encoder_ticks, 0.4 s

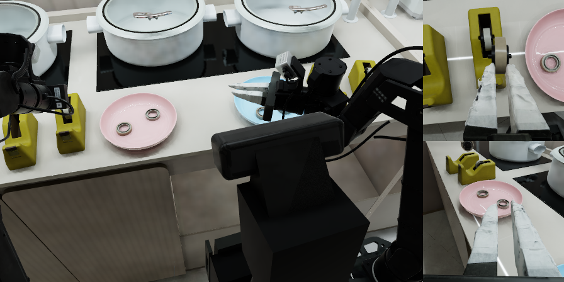R joints 15 111 -36 -76 42 0, 385 -106 173, 52 85 0, 85 -52 0, 16. L joints -6 111 -89 21 -5 2, 482 276 157, 71 -13 -70, -17 -99 1, 10. Camera -124 101 658, 61 -18 -77, -28 -96 0
2219,3316,1636,1180,2531,2045,16,1977,3314,1036,2286,1997,2073,10

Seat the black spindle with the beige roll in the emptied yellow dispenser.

2213,3312,1643,1183,2539,2045,17,2071,3364,966,2325,1967,2107,0
